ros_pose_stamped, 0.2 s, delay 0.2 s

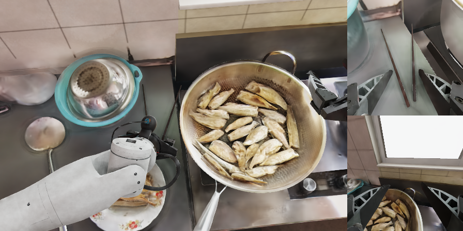R 461 -297 287, 93 27 -24, 27 -96 -2, 82. L 437 65 11, 56 -15 -81, -26 -96 0, 68. Camera 113 21 801, 44 -1 -90, -2 -100 0
right_pose: {position: {x: 0.4606, y: -0.2967, z: 0.2869}, orientation: {x: -0.780, y: -0.102, z: -0.611, w: 0.092}}
right_gripper: {position: 0.0822}
left_pose: {position: {x: 0.4365, y: 0.0653, z: 0.0110}, orientation: {x: 0.943, y: -0.126, z: 0.305, w: 0.041}}
left_gripper: {position: 0.0682}

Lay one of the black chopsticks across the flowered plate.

left_pose: {position: {x: 0.4338, y: 0.0671, z: 0.0093}, orientation: {x: 0.944, y: -0.127, z: 0.301, w: 0.041}}
left_gripper: {position: 0.0262}
